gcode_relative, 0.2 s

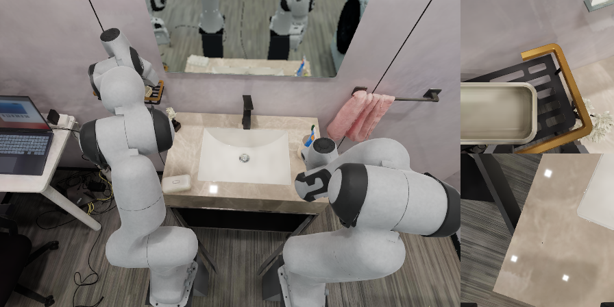R 350 -304 145, 6 -16 -98, 93 37 -1, 74. L 690 462 324, 23 -2 -97, -32 -95 -6, 28. Camera -148 15 1136, 52 4 -85, 6 -100 -1

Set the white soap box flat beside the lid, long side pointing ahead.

T1 G91 G1 X0.0 Y0.0 Z0.0 A0.0 B0.0 C0.0 S73.9
T2 G91 G1 X11.1 Y-0.4 Z-23.4 A0.0 B0.0 C0.0 S30.3
